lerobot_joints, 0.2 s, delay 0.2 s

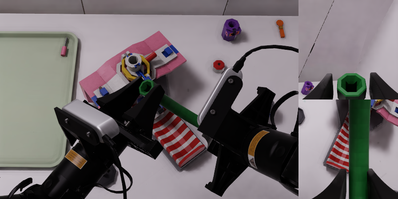R joints 58 64 -58 -19 57 -1, 194 -100 283, 49 34 -80, 83 -48 30, 18. L joints -72 73 -33 -47 -53 11, 230 9 355, 80 -59 8, -56 -70 44, 34. Camera -28 -8 864, 43 2 -90, 2 -100 -1
{"right_j1.pos": 58.2, "right_j2.pos": 64.4, "right_j3.pos": -57.8, "right_j4.pos": -18.9, "right_j5.pos": 56.7, "right_j6.pos": -1.0, "right_grip.pos": 18, "left_j1.pos": -72.0, "left_j2.pos": 73.2, "left_j3.pos": -33.5, "left_j4.pos": -46.8, "left_j5.pos": -52.9, "left_j6.pos": 10.7, "left_grip.pos": 34}

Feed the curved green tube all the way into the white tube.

{"right_j1.pos": 58.2, "right_j2.pos": 64.4, "right_j3.pos": -57.8, "right_j4.pos": -18.9, "right_j5.pos": 56.8, "right_j6.pos": -0.9, "right_grip.pos": 5, "left_j1.pos": -71.6, "left_j2.pos": 73.2, "left_j3.pos": -33.5, "left_j4.pos": -46.3, "left_j5.pos": -52.4, "left_j6.pos": 10.5, "left_grip.pos": 15}
